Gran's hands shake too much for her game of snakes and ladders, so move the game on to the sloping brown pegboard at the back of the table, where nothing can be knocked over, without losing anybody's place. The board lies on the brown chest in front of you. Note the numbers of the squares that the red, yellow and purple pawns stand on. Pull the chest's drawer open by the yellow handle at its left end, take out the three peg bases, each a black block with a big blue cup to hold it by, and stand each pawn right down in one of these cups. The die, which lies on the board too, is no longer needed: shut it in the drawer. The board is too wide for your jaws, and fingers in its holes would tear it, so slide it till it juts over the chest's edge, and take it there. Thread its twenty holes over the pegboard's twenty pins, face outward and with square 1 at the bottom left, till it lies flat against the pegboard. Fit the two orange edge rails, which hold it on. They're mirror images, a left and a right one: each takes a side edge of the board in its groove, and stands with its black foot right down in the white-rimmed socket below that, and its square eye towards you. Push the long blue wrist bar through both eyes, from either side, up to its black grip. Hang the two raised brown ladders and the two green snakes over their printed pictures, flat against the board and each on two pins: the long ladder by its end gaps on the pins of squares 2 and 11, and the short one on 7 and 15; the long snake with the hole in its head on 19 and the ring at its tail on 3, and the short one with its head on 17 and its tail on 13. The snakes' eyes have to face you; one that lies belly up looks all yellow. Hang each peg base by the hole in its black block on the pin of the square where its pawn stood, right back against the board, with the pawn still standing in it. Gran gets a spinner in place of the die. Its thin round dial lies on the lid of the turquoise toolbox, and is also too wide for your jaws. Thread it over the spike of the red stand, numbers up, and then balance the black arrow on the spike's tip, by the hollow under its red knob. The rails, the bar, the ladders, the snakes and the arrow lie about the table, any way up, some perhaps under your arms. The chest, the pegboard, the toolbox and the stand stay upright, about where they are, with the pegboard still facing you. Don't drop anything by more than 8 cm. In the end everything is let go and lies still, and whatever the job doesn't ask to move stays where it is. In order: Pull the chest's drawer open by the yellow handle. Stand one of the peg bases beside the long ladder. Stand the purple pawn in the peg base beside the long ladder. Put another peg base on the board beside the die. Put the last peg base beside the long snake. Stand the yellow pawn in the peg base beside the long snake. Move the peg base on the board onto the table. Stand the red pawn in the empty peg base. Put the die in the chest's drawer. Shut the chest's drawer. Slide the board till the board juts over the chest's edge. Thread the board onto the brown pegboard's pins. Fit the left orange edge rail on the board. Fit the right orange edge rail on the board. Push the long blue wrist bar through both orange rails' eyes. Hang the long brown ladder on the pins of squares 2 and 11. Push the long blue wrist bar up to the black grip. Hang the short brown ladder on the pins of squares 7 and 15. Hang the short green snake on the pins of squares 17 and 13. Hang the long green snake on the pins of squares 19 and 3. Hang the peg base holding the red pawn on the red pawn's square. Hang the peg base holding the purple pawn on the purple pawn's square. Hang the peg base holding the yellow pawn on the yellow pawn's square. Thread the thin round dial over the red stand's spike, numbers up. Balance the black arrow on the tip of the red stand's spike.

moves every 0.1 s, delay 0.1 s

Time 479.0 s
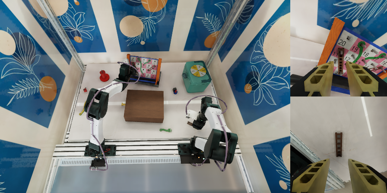C560 R587736333500600499550501586040 L471702438519535592590457498027

L484490487489498482508
L479503491485497479509
L478512491483496479505
L481515490482496478506
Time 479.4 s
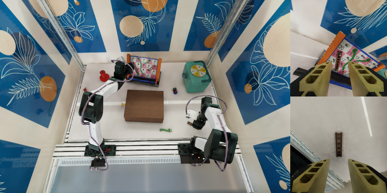C560 R587736333500600499550501586040 L466696435522537590581442504037

L485514489483497478500
L487513489483496477505
L486513489483496477500
L486514489483495478505
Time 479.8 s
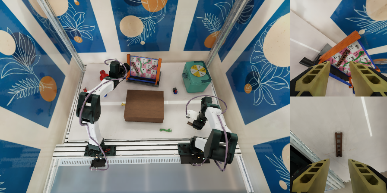C560 R587736333500600499550501586040 L460700433526546585567428518043

L486515489482495478500
L487517488482495479500
L488518488482494479500
L489520489482494479500
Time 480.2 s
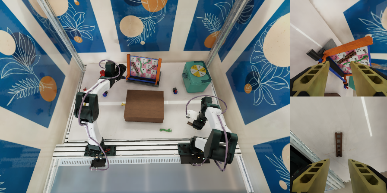C560 R587736333500600499550501586040 L455705431530553579550420534047

L489522489481494480500
L490526489480494481500
L490531490480494482500
L495526493484496487500
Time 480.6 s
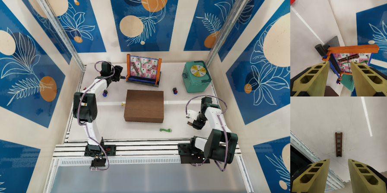C560 R587736333500600499550501586040 L451708428534557575534418547047

L497529495485497489500
L498532496485498491500
L496534497485498491500
L496528499488498493500
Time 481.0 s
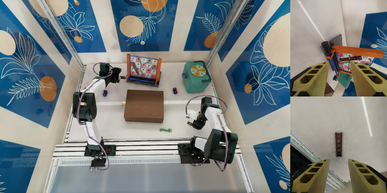C560 R587736333500600499550501586040 L449713426538562569521422558047

L497522501491499495500
L499519502492500496500
L499520503493500497500
L498521503492500497500
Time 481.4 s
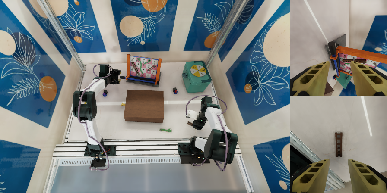C560 R587736333500600499550501586040 L448717425539564566517424563047

L497521503492499497500
L497518503493500497500
L498514503494500498500
L499512504495500498500
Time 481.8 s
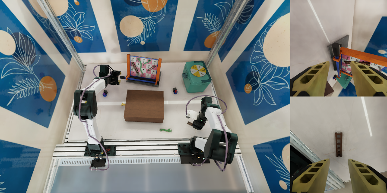C560 R587736333500600499550501586040 L448720425540566563515427566047

L499510504496500498500
L499511504496500498500
L499512503496500499500
L499512503496501499500
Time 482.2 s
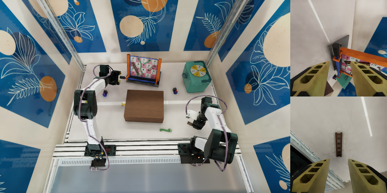C560 R587736333500600499550501586040 L448720425540566563515427567047

L499512503496501499500
L499511503496501499500
L499512503496500499500
L499512503496500499500
L499512504496500499500
L499512503496500499500
L499512503496500499500
L501517508496500499500
L503523512496500499500
L505527515496500500500
L506525515497500500500
L504518515
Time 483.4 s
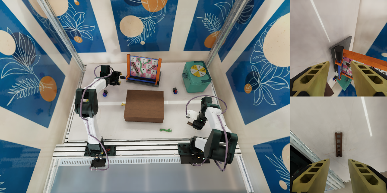C560 R587736333500600499550501586040 L448725426540568561514429569047

L504513515
L505511516
L505512515
L505514515500500500500
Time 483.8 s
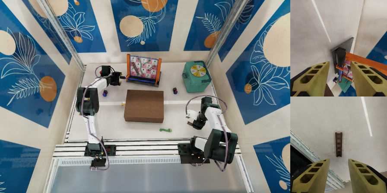C560 R587736333500600499550501586040 L448728428540568561513430570047

L505514515
L505514515
L505512512
L504510510
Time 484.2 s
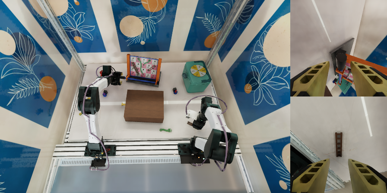C560 R587736333500600499550501586040 L449730430541569560513430570047

L503508510
L503508510
L503508509
L503509509
L503509509
L503509509
L503509508
L503509509
L502509509
L502509509
L502509509
L504510510
L505512512
L505512511
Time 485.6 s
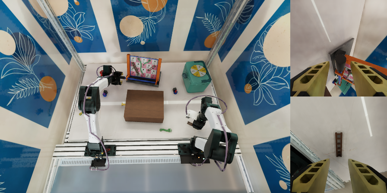C560 R587736333500600499550501586040 L449731431541568561513430570047

L504510510
L503507509
L502505508
L501505506
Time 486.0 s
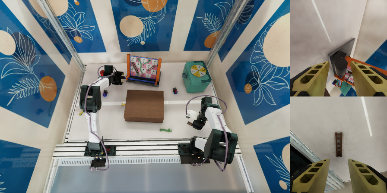C560 R587736333500600499550501586040 L450732433541568560513430570047

L501506506
L501506505
L501506505
L501506505
L501506505
L501506505
L501505504
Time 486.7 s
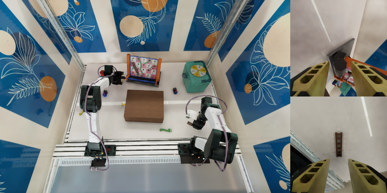C560 R587736333500600499550501586040 L451732433541568560513430570047

L501504502
hold
hold
hold
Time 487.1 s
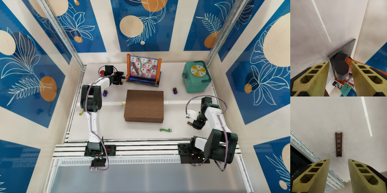C560 R587736333500600499550501586040 L451734434541568560513430570047

hold
L499500501499500501460
L500500501499500501460
L500500500499500500473
L499501499499500500478
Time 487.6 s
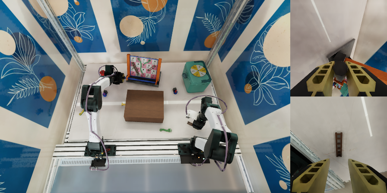C560 R587736333500600499550501586040 L451733434541568560514430570022

L498501499499499500478
L498501499499499500478
L498501499
L499501499
L498501499
hold
L499501499
L499501499
L498501499
L498501499
L498501499
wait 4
L501501499
L504501498
L505501498
L508501497
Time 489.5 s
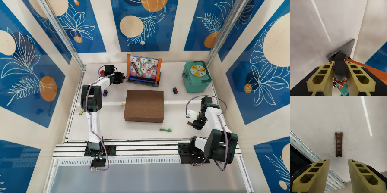C560 R587736333500600499550501586040 L451733434541568560513430570022

L509501497
L510501497
L510501497
L508500498
